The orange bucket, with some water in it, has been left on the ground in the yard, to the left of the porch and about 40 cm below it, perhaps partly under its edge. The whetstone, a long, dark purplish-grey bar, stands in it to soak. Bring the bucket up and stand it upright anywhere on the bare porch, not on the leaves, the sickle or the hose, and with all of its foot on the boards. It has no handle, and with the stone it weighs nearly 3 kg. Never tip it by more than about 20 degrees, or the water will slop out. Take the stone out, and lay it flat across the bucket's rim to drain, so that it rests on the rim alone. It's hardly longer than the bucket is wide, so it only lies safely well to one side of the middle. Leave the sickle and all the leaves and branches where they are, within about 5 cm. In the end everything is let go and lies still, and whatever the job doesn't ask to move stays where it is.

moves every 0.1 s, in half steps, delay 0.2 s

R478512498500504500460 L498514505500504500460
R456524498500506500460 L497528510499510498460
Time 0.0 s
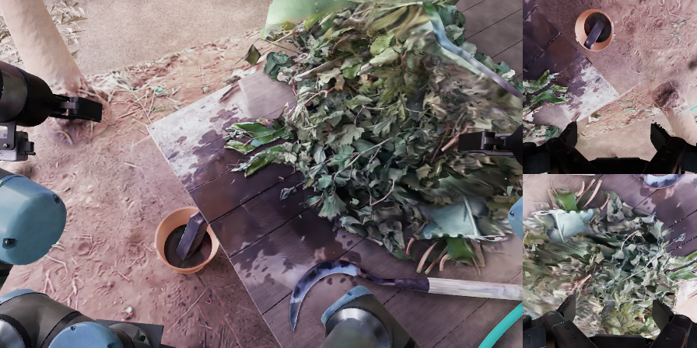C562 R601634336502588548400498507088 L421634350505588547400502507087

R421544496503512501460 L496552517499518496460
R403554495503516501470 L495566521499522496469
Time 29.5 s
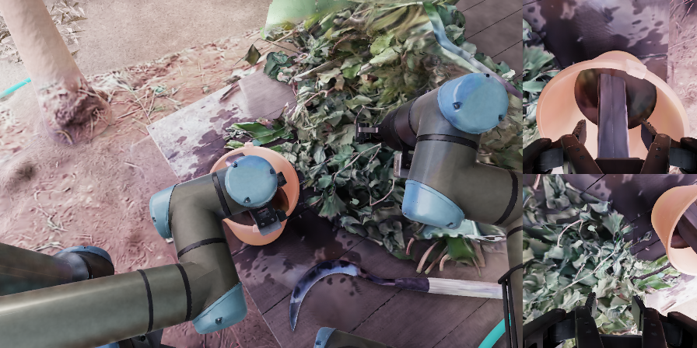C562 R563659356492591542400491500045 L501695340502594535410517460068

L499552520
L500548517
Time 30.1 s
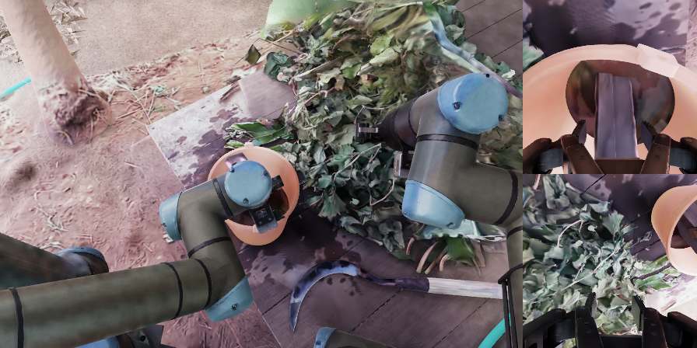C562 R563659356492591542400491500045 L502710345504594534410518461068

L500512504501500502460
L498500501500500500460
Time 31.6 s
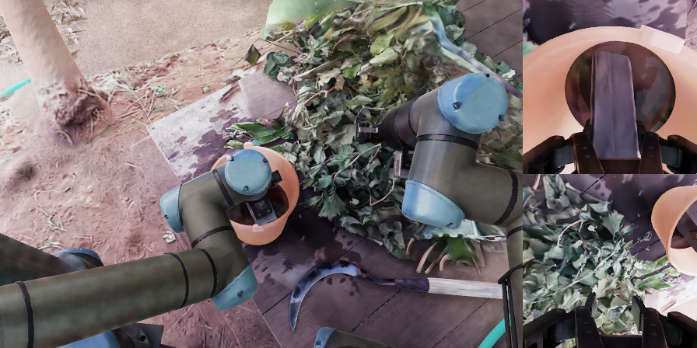C562 R563659356492591542400491500045 L500704348504595530409516462050

L507416506482506498490
L508410503473512496490
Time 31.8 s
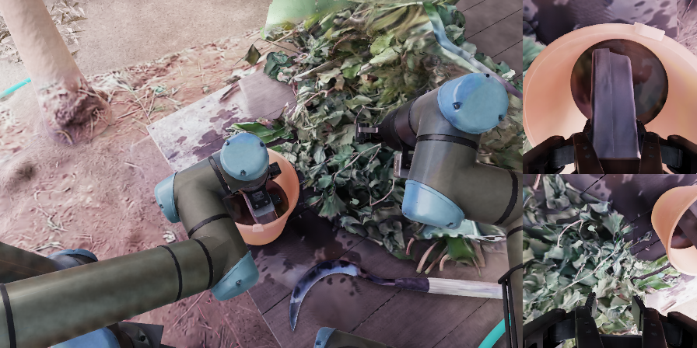C562 R563659356492591542400491500045 L500697349504596528409515462050

L516402502466516496490
L517404500464516497490
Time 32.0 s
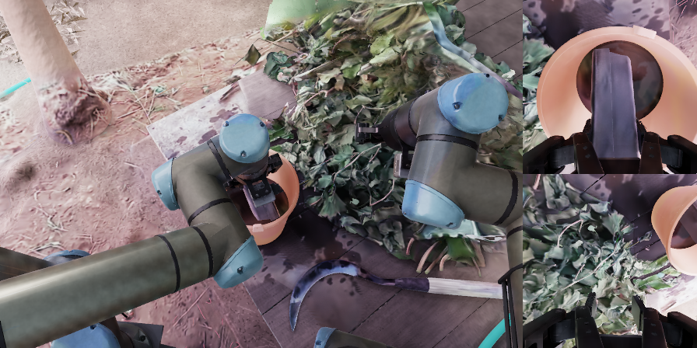C562 R563659356492591542400491500045 L500691349505597523408513463050

L525422499463516497490
L526444496460516496490
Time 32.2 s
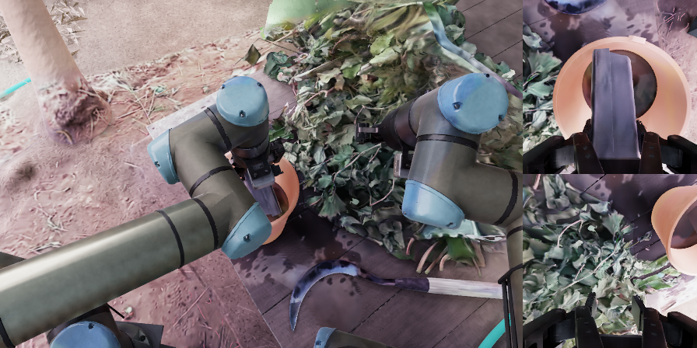C562 R563659356492591542400491500045 L502682349507599511406510467050

L530480495458516497490
L528498495458516497490
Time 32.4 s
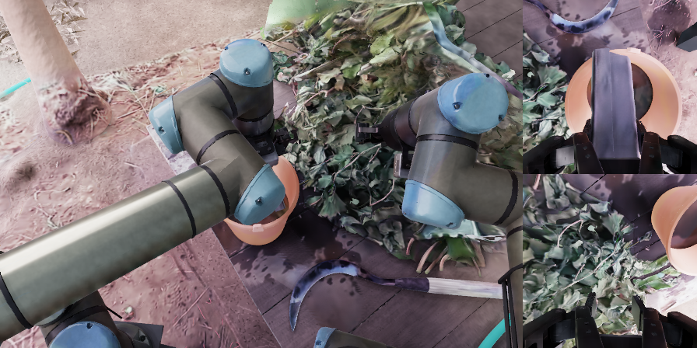C562 R563659356492591542400491500045 L505675349508600495404506472050

L530520495458516497490
L532526494460518496490
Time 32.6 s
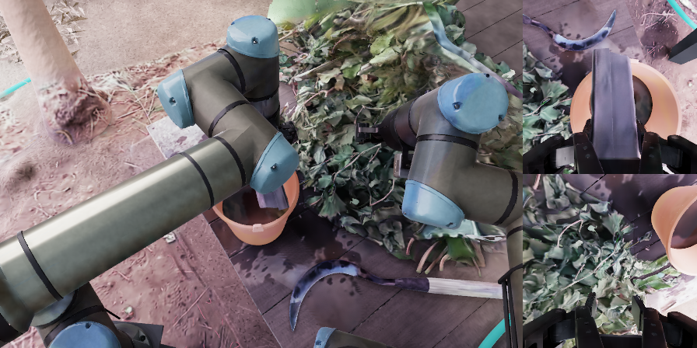C562 R563659356492591542400491500045 L507674348508599485403504475050

L531532492462516496490
L529532493463516497490
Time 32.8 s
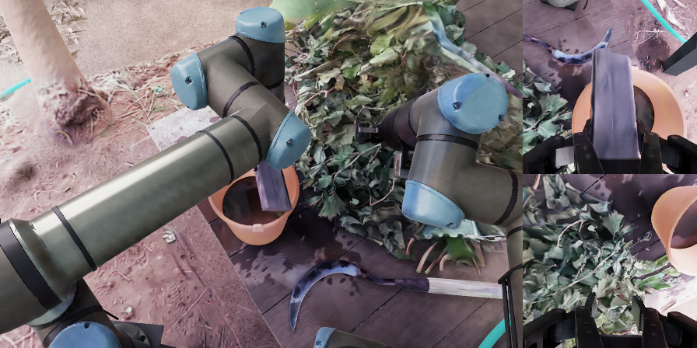C562 R563659356492591542400491500045 L509676348508596471402502480050

L524526495469512497490
L523520498476510499490
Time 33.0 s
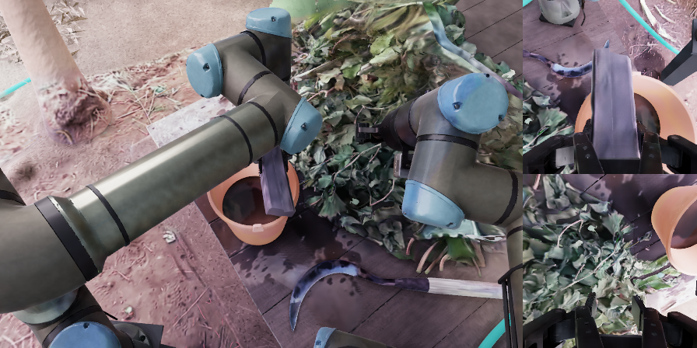C562 R563659356492591542400491500045 L512679347506590457401500486050

L512510498487504499490
L506504500
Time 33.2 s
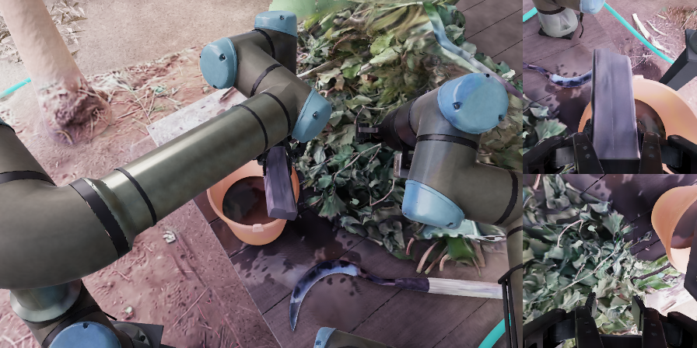C562 R563659356492591542400491500045 L514682347505586449401500490050

hold
hold
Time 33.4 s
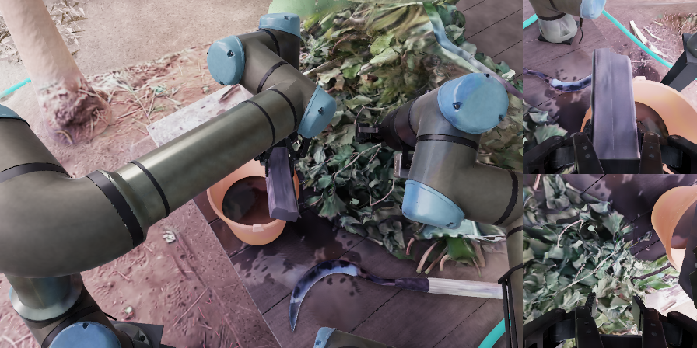C562 R563659356492591542400491500045 L515682347505585447400499491050

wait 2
L502508499503502497490
L503518501506502493490
L501522502506504493490
